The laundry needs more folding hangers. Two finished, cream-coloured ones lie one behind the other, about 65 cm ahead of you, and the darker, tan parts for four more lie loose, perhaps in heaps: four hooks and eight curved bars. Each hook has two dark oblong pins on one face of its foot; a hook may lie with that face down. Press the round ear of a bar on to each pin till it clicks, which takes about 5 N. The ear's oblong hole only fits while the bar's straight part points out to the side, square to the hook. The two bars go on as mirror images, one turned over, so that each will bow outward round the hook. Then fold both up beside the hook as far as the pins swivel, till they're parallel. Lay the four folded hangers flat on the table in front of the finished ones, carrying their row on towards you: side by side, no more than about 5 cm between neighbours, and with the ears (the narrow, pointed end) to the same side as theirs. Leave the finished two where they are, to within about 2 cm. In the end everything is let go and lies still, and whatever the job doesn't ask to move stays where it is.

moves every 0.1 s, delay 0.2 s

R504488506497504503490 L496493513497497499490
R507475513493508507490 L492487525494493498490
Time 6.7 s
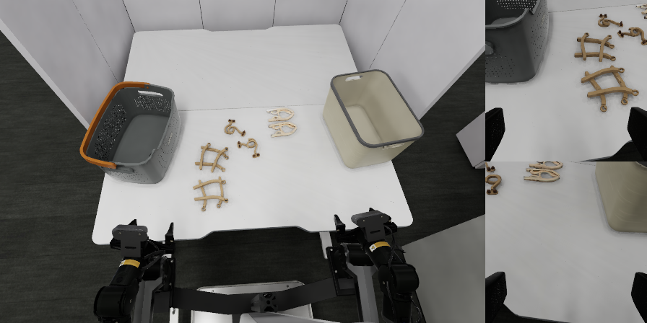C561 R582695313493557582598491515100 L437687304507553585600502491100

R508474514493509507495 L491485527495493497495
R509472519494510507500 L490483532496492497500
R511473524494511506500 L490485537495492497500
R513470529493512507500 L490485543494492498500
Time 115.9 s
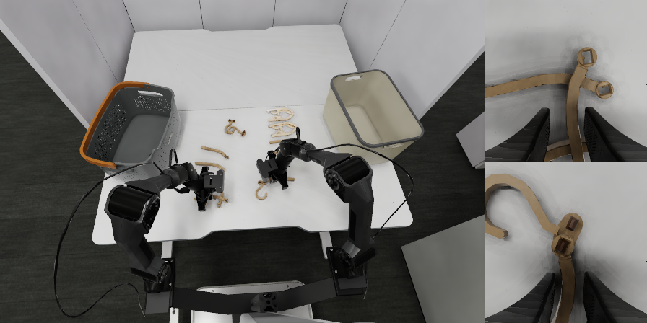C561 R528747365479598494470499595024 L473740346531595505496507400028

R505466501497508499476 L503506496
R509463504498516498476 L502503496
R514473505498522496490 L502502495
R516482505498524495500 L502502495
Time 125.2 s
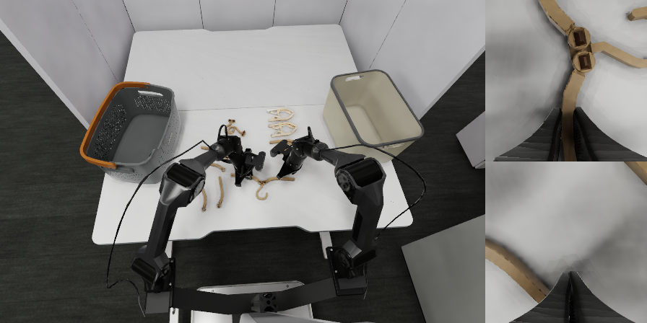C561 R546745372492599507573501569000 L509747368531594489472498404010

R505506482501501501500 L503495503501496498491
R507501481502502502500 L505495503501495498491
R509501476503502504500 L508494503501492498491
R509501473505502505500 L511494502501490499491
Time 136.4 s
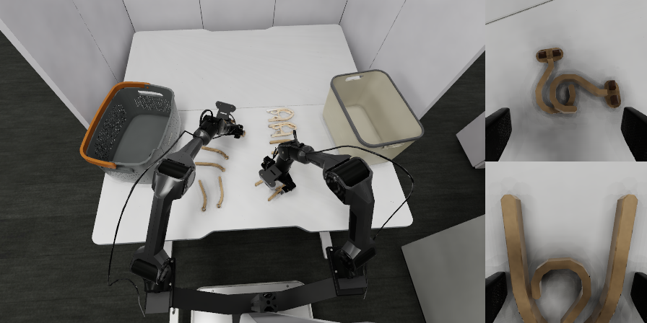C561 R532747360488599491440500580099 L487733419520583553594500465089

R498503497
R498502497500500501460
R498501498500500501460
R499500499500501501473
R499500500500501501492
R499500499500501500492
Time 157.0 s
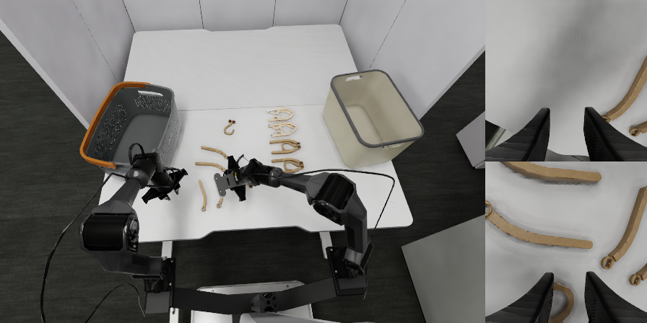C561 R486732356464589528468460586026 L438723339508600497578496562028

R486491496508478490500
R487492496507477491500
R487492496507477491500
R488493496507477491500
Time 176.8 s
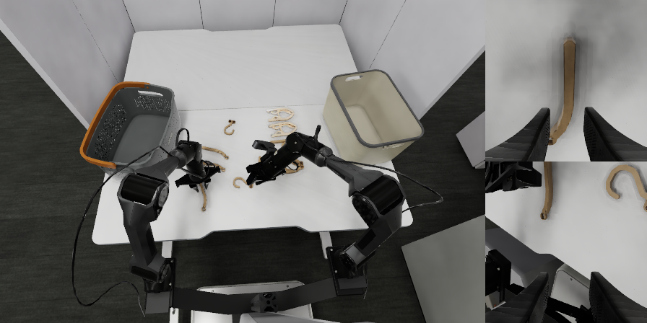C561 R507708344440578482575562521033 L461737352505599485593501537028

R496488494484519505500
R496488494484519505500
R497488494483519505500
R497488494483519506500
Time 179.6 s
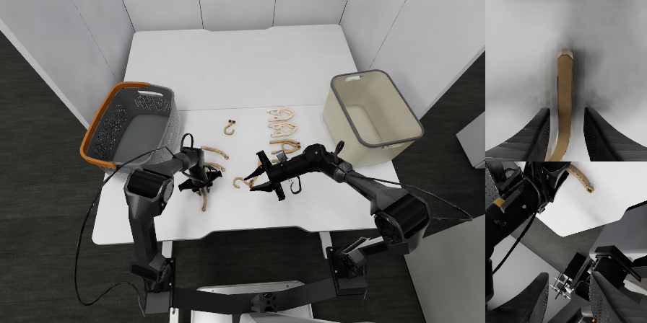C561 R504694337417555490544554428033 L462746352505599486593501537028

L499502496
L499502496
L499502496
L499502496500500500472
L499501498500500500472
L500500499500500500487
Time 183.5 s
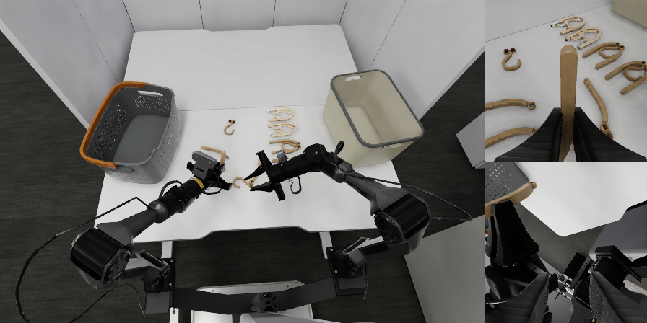C561 R504694337417555490544554428033 L484702358549548573584497446010

L523470474522517495491
L523471470522517494491
L520473467520517494491
L517476468518516494491
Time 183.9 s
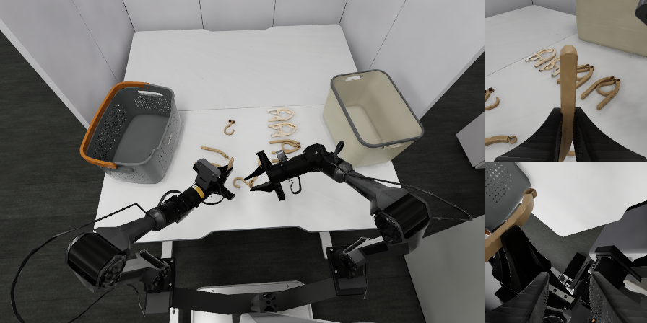C561 R504694337417555490544554428033 L491696351564531571573506432010

L514479472515513495491
L511484475512511495491
L507487479509509496491
L505490482508507496491
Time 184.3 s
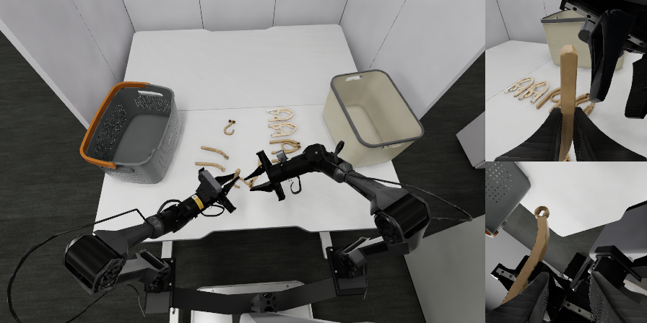C561 R504694337417555490544554428033 L496692342575517563562515423010

L505491485506506497491
L505491487506505497491
L504492489505505497491
L504492489505505497491
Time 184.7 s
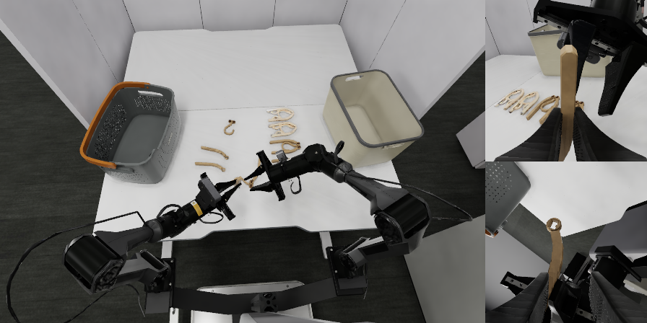C561 R504694337417555490544554428033 L497691336580512559556519420010

L504493489505505498491
L503494491504504498491
L503495494503503498491
L503494496502502498491
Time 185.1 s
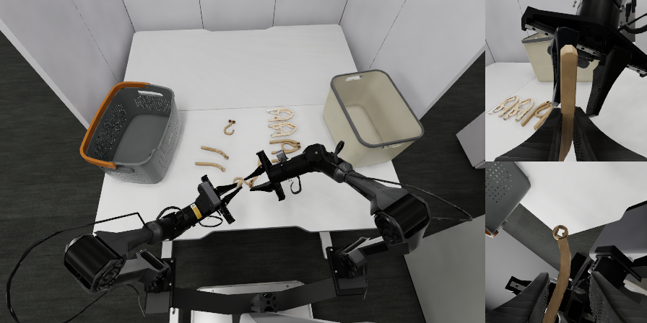C561 R504694337417555490544554428033 L498690333582509556554520418010

L503494497
L502495498
L502496499
L501496500
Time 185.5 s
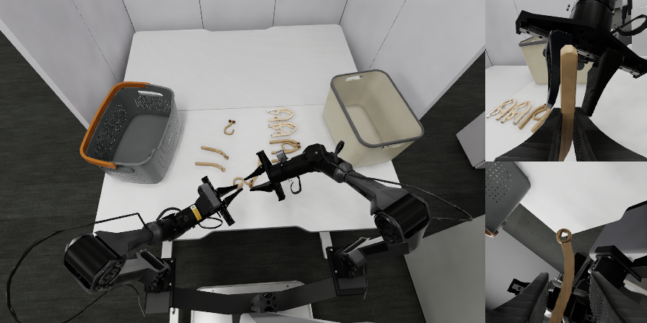C561 R504694337417555490544554428033 L499690332583508555552521417010

L501496500
L501496500
L501497500
L501498500
L501498500
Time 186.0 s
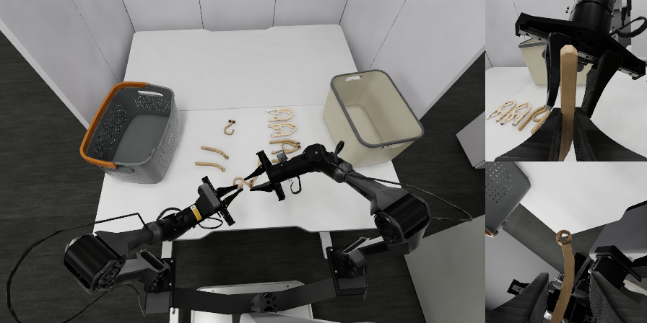C561 R504694337417555490544554428033 L499689332583508555552521417010

L501498500
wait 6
R492503499499494502500
R483507497497488503500
R479509496497489503500
R478510496498492502500
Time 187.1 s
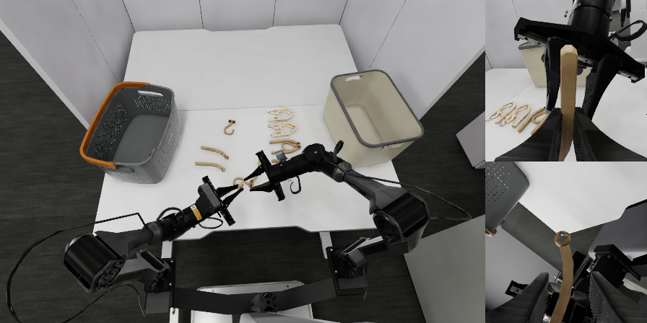C561 R503695337417554487545553428033 L499689332584507554552521417010

R484507496500496502500
R488504498
R493501501
R496501502
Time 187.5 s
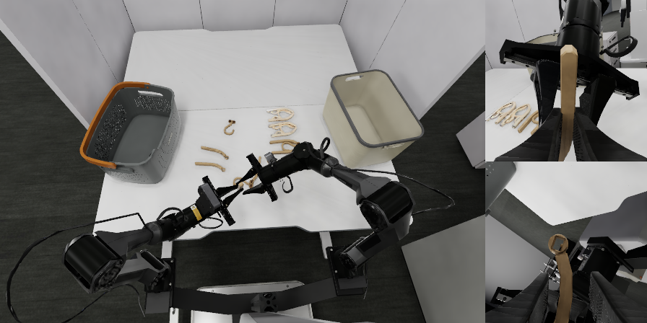C561 R498698335417552479550551430033 L499689332584507554552521417010

R498501503
R498501503
R498501503
R498501503
R498501503501500500467
R499500502501500500467
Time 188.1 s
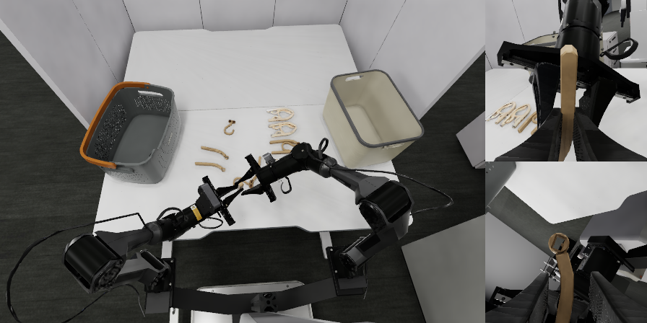C561 R497698335417551479550552430033 L499689332584507554552521417010

R499500501501500500482
R500500500500500500491
R500500500500500500491
R500500500500500500491
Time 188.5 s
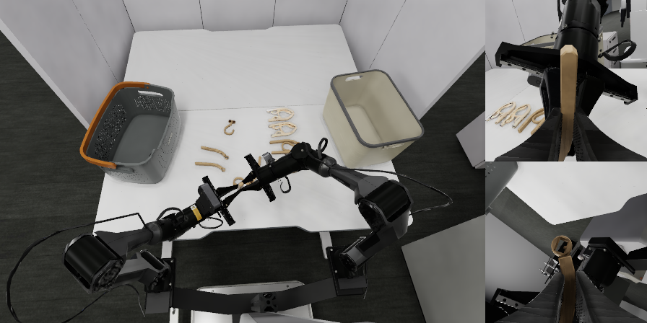C561 R497698335417551479550553431011 L499689332584507554552521417010

hold
hold
L500500500500500500523
L499500500500500500523
L499500500500500500517
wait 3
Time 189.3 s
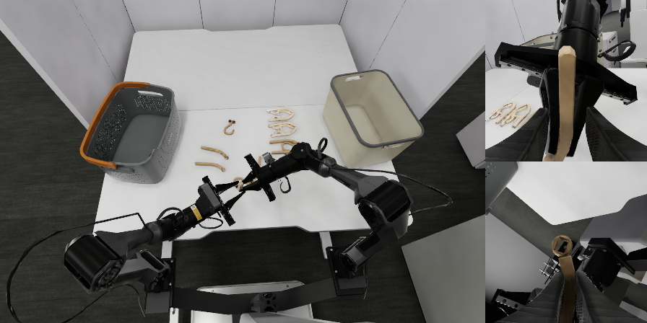C561 R497698336417551479550553431010 L499689332584507554552521417031

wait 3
R510500502502502495491 L493500496499499503500
R519500504504504490491 L486500492497499506500
R520508503505501483491 L479503488494498508500
R517516502505497479491 L477508486492498510500
R514522502506494476491 L483510490493498508500
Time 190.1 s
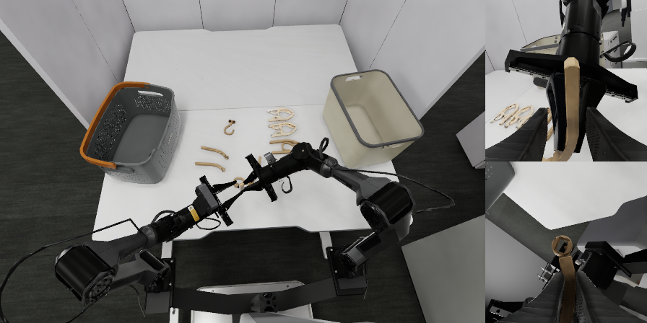C561 R499699336420556481552550431010 L497686330583508555552523418032

R512526501506493476491 L491509495495498505500
R513529500506493475491 L496508499496499502500
R514529500506492475491 L498506500
R514528502507492476491 L499505499
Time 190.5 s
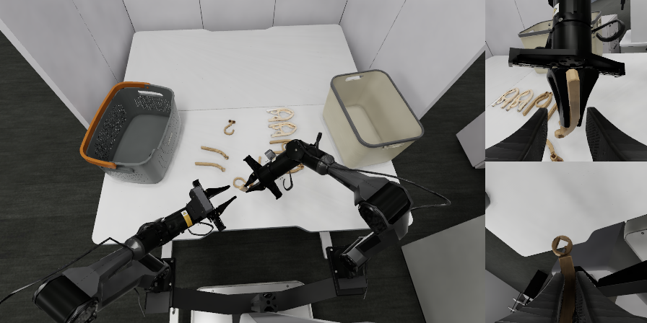C561 R503705337436575482566541437010 L492687327582517555551523417032

R514527503509492477491 L499504499
R514526504511492478491 L499503500
R514525505512491478491 L499502501
R514524508514491479491
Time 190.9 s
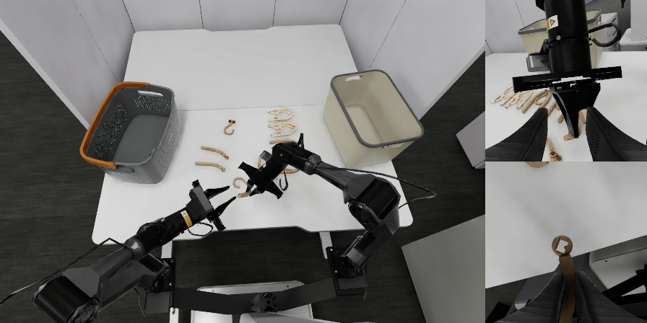C561 R506714337458589484580528447010 L492688327582517555551522417032

R514524509515490480491
R513523510516490482491
R511522511517489484491
R509521513519488486491
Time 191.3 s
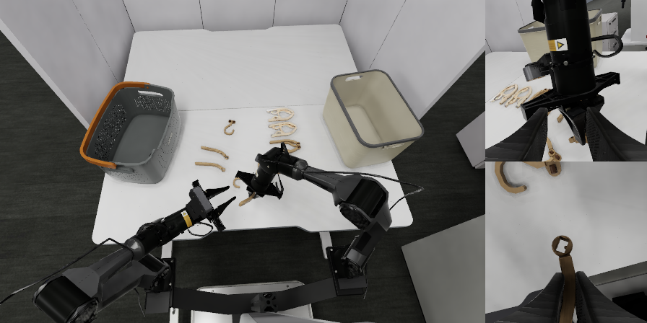C561 R509722338480598493590515460010 L492688327582518555552521417032

R509521513519487487491
R508521513519486488491
R507521513519486489491
R505520512519484491491
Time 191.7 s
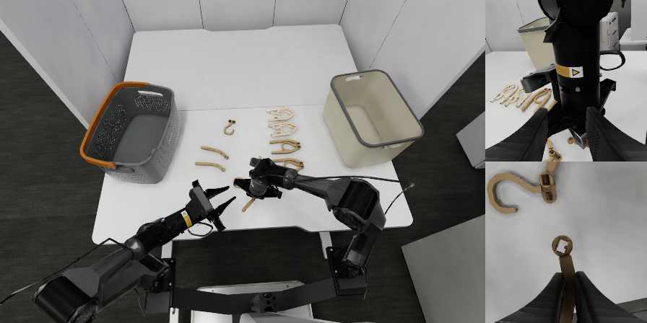C561 R511728341494599511596508475010 L492688327581518555552521417032

R503519512519483493491
R502513509513488496491
R501511508512488497491
R500510507511488497491
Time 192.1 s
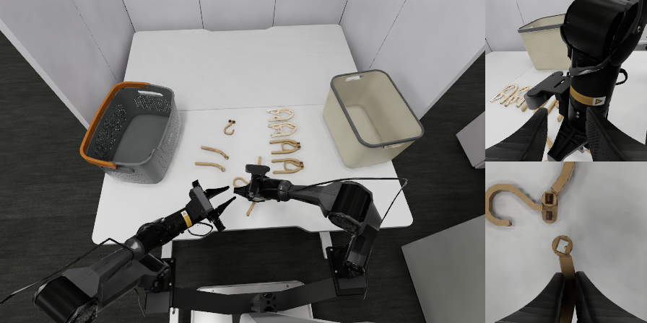C561 R513734344500596529600503492010 L492688327581518555552521417032

R500511506511487497491
R500508504508491498491
R500507503507491499491
R500508503507490499491
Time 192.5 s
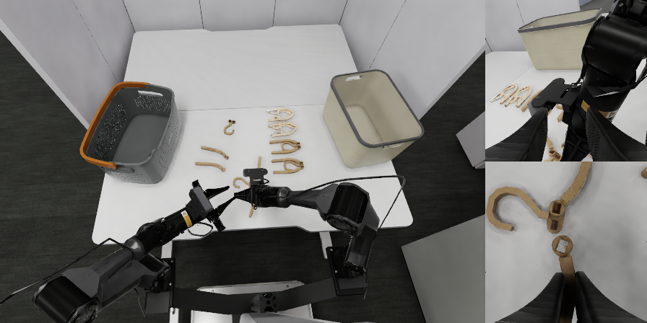C561 R512737346498592539600501504010 L492688327581518555552521417032

R499509503507489499491
R499510503507488499491
R499507502505491499491
R500504501503494499491
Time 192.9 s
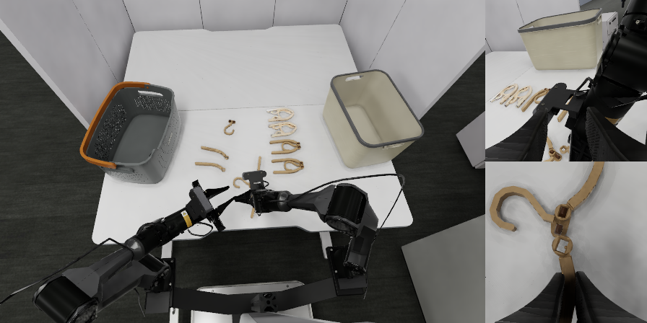C561 R512740347494589545599500513010 L492688327581518555552521417032

R500502500502497499491
R502502499
R502502499
R502502499
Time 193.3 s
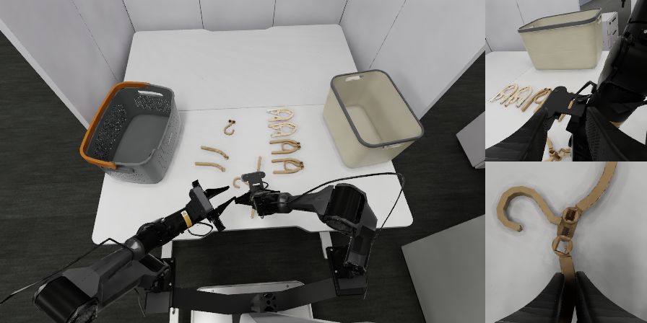C561 R511741347491588547598500518010 L492688327581518555552521417032

R502501500
hold
hold
hold
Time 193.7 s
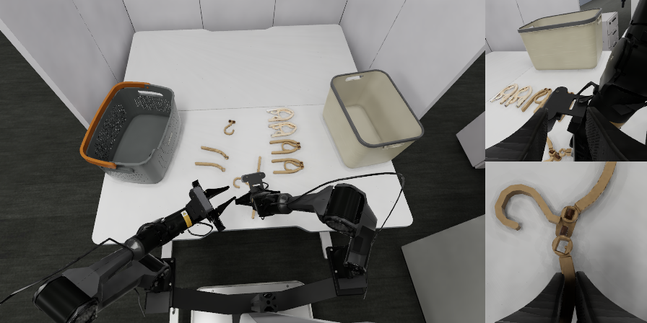C561 R512741347492587548598499519010 L492688327581518555552521417032

hold
R499501504499499500491
R499502507499498500491
R499502509499497500491
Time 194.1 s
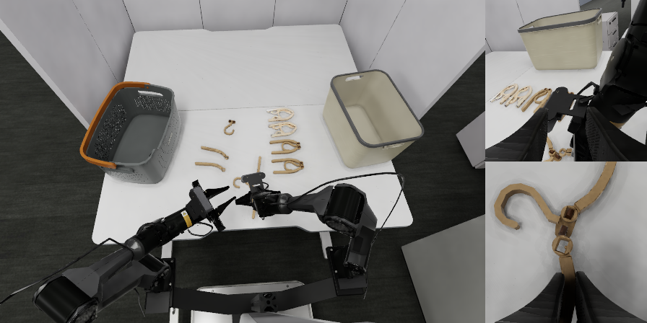C561 R512741347491587548598499519010 L492688327581518555552521417032

R499501510
R498500511499498501491
R497500511
R496500510498499502491
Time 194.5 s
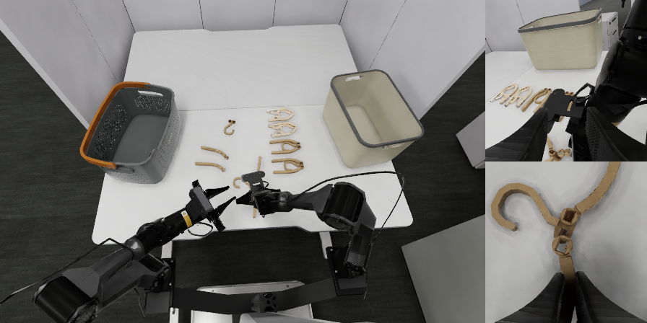C561 R512742348491588547597498522010 L492688327581518555552521417032

R497499507
R497498505
R497498503
R497498503
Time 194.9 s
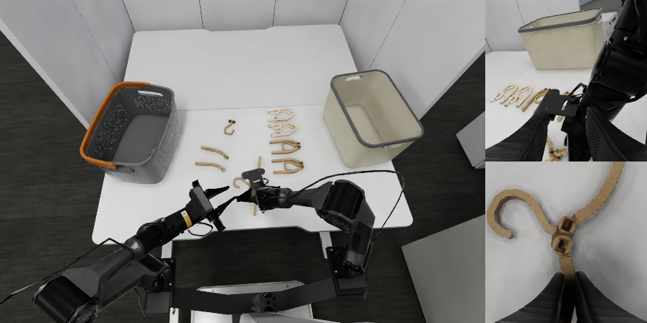C561 R512743351490589545597499524010 L492688327581518555552521417032

R497498503
R497498503
R498498502
R499499501
hold
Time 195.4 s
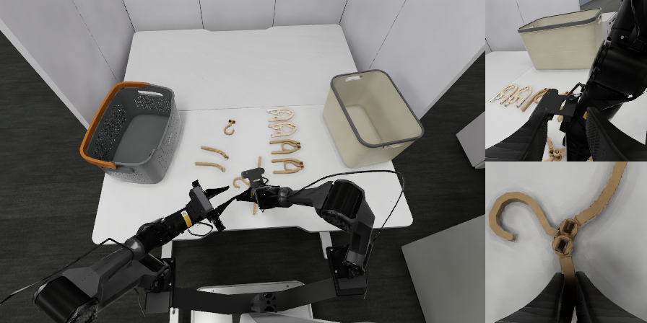C561 R512743351489589545597500524010 L492688327581518555552521417032

hold
R500502500
R501504499499499499491
R501505499
R501505500
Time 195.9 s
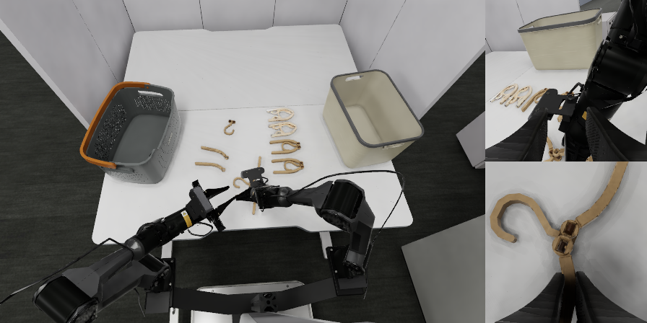C561 R511743351489589545597500523010 L492688327581518555552521417032

R500505500
R500505500501500501491
R499505501
R500506501
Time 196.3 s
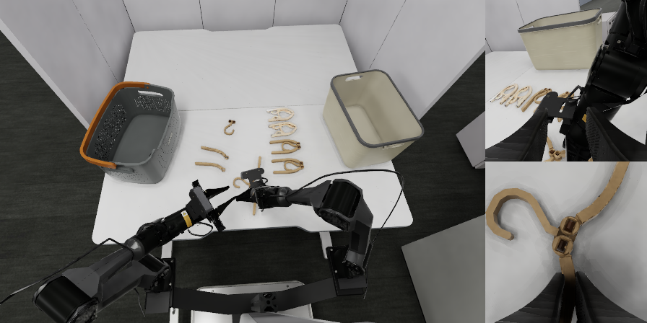C561 R511744351489589544597500524010 L492688327581518555552521417032

R505511498499500498491
R508514495497500497491
R511517493496499495491
R513520492495499494491
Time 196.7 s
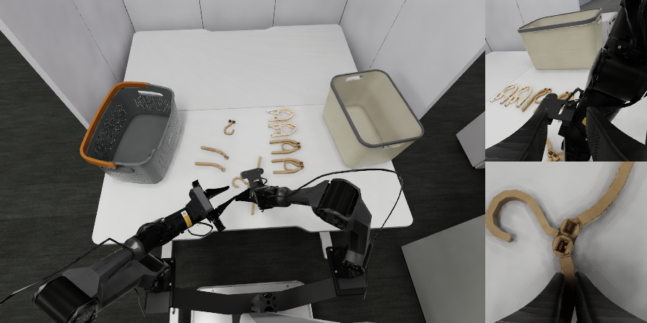C561 R510745352488589545597501524010 L492688327581518555552521417032

R515520492495500493491
R514518492496501494491
R515520491496501493491
R517522490496501492491
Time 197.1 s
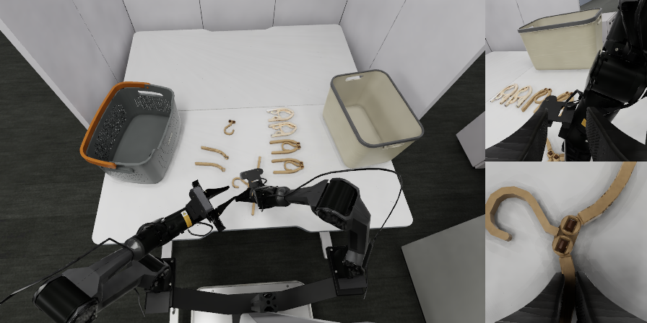C561 R510746352488589543597501525010 L492688327581518555552521417032

R519524489495501492491
R520526488495501491491
R520526488495501491491
R520526488495501491491
R520526488495501491491
R520526488495501491491
R520526488495501491491
R520526488495501491491
R520526488495501491491
R520526488495501491491
R520526488495501491491
R516520491497501493491 L502499514499497503468
R512515493499501496491 L505497529498493505468
R510513494500501497491 L506496534498492506483
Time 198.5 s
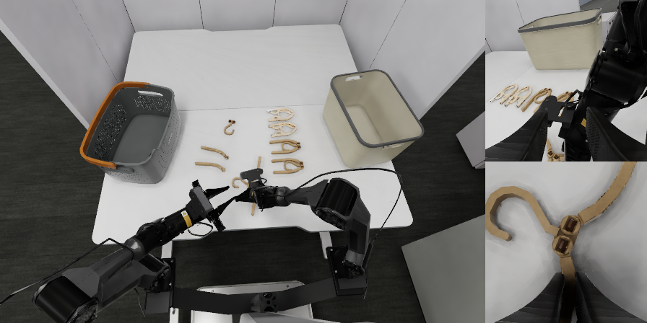C561 R510746352488589543597501525010 L492688327581518555552522417025

R508508496501501498491 L506497539497491506500
R505503498501500499491 L507499541496491507500
R502498500501500500491 L508498543496491508500
R502498499 L506498530497493506500
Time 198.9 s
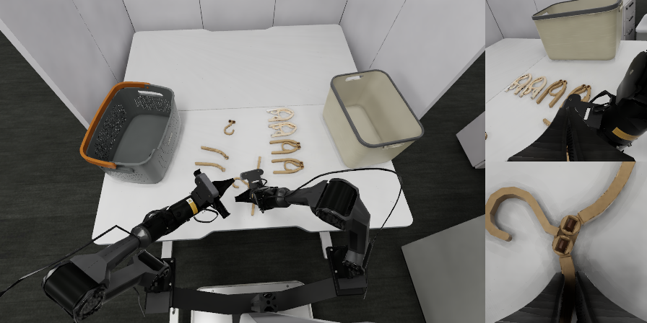C561 R510746352487589545597501525010 L493688339574526562557522421000

R502499499 L507500530496493506500
R503499499 L509503534495493506500
R503499499 L510503541494491507500
R502499499 L508502529496494505500
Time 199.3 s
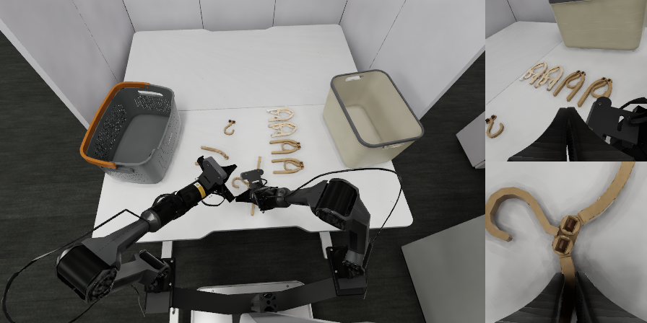C561 R510746352487588545597501524010 L494688351566534567563524426000

R502499499 L508505528495493506500
R502499499 L511508531493493507500
R502499499 L513510538491492508500
R503499500 L509506526493494505500
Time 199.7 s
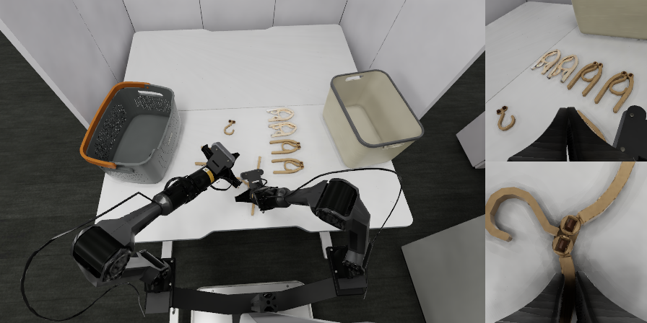C561 R510746352487588545597501524010 L497690362557543570567524430000

R502499500 L510510524492494506500
L514513526491494507500
L516515529490494508500
L517521527487495508500
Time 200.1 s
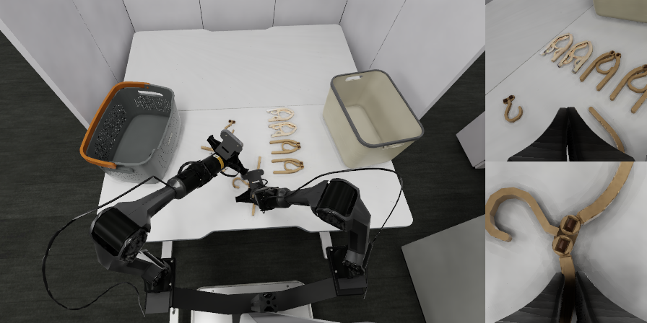C561 R511746351488589545597501525010 L499694373547553570572523434000

L519525524485495509500
L518523518487496507500
L520526513486496507500
L522529511485497508500
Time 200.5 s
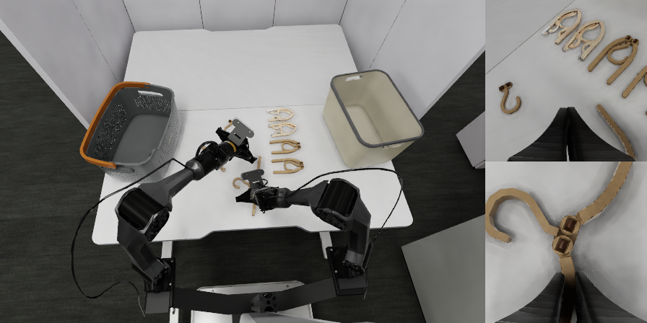C561 R511746351488588545597501524010 L504702384537567565575520437000

L520525507486497507500
L521528502485499506500
L522531499484499506500
L521526497486500505500
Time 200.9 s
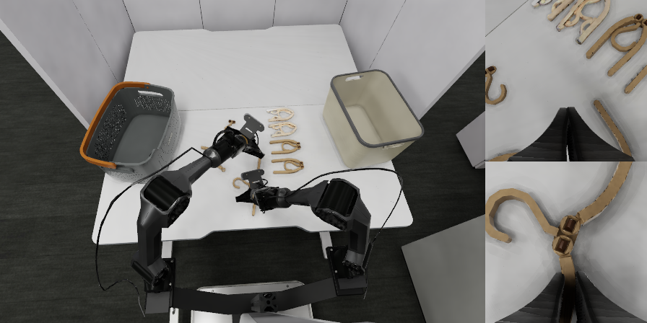C561 R511746351488588545597501524010 L509711389527579555576517438000

L521528491485501506500
L521527488485502505500
L520525488485503505500
L515517489490503503500
